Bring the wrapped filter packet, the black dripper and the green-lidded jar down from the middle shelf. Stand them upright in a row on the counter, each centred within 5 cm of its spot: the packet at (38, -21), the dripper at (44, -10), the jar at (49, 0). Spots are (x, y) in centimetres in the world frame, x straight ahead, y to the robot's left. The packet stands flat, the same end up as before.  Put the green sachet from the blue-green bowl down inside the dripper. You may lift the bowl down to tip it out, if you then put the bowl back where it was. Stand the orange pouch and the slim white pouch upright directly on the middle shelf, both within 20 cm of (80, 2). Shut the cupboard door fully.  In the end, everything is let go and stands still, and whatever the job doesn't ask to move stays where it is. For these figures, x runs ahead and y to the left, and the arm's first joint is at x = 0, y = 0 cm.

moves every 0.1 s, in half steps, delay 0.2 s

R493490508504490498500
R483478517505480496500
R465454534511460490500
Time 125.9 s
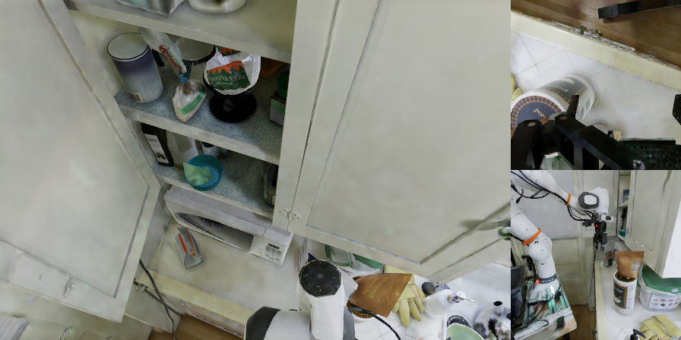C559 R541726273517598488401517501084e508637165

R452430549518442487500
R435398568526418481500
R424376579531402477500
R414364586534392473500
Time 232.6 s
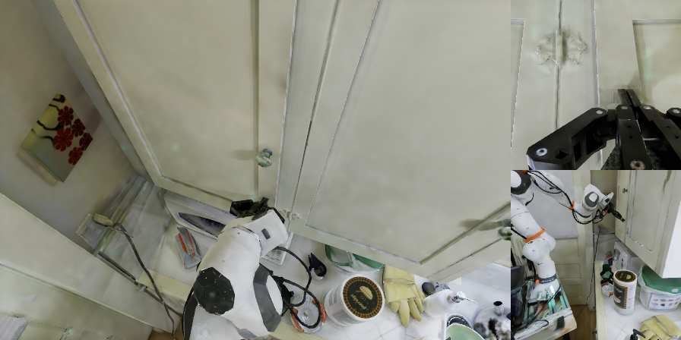C559 R507684341526562574406499534000e493636178

R491498513501496497514
R486498498
R474498463501496497519
R462500432501496497510
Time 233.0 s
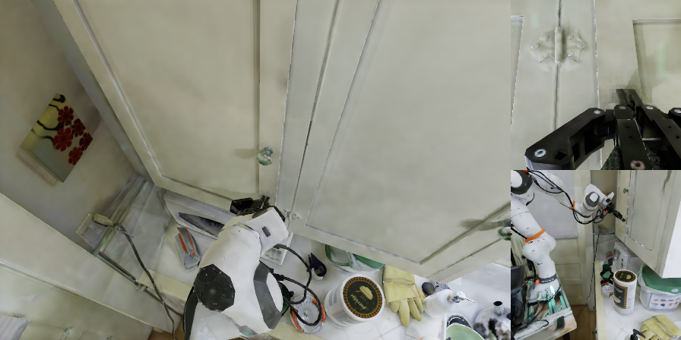C559 R507684342526562574406499534003e493636179

R454502402499496498540
R454504382500498500534
R462504385498500501540
R469506395498500501540
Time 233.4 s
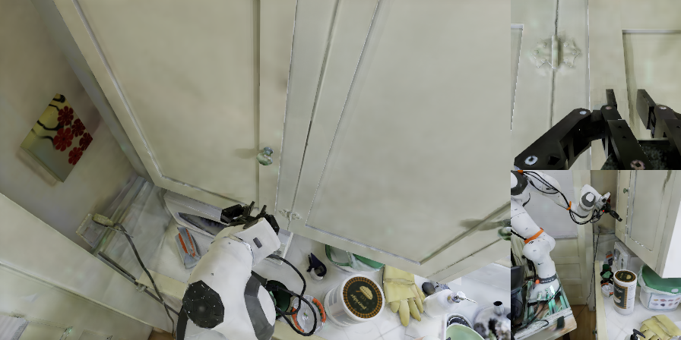C559 R502683335525561575405500532026e491638171

R480508419498500501540
R486510441498500501537
R492510464496500502528
R493510481497500503519
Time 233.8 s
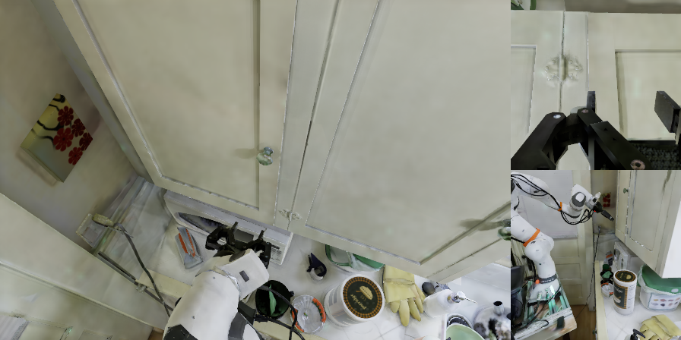C559 R497683321526560575405501532061e490643157

R494510492497500503510
R494510496
R495510498
R493508499
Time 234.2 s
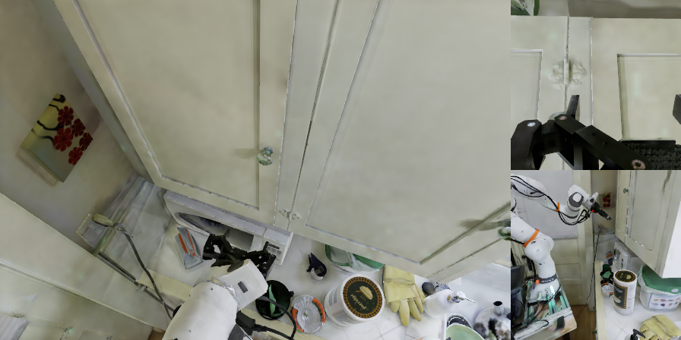C559 R497683318526560576405501532084e490645153

R493508499
R493506499
R496504500
hold
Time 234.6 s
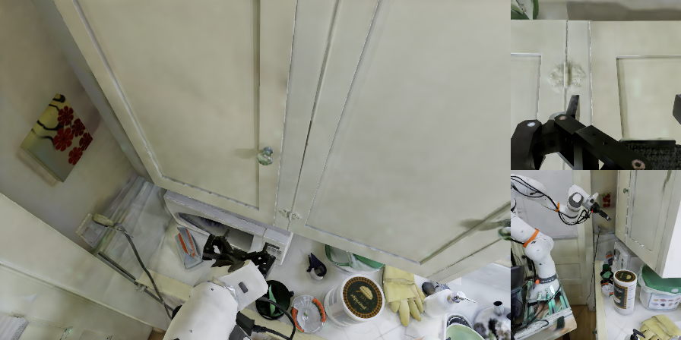C559 R497684318526561575406499533084e490645153

hold
hold
hold
hold
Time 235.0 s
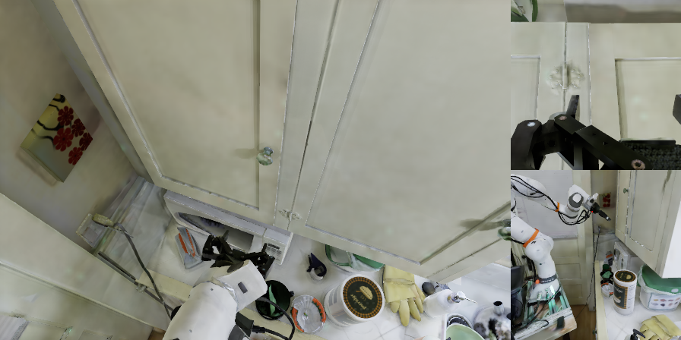C559 R496684317525561575405499532084e490645153

hold
hold
hold
hold
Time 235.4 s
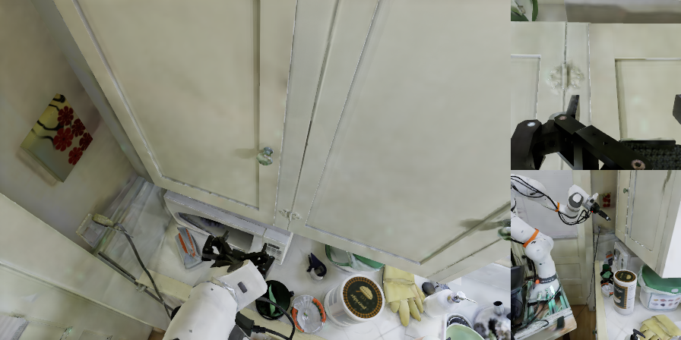C559 R496684317525561575405500532084e490645153

hold
hold
hold
hold
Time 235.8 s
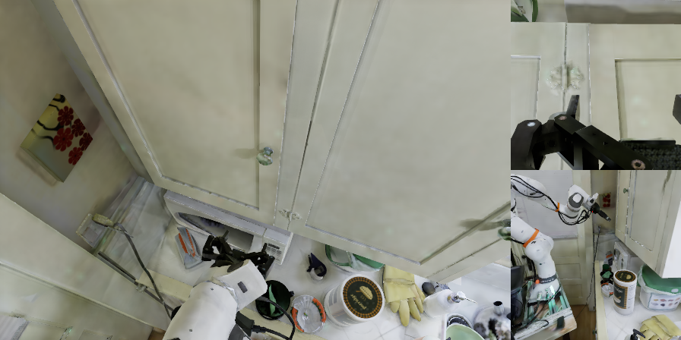C559 R496684317525562575405500532084e490645153

done
